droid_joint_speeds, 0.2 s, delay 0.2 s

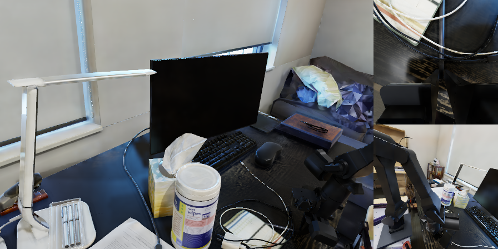R joints -35 87 27 -23 -12 -58, 194 -91 17, 22 11 -97, 41 -91 -1, 7. Camera 170 561 591, 51 -73 -45, -79 -60 8

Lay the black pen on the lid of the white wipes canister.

[-0.23, -0.15, -0.05, -0.17, 0.03, -0.23, 1.00]
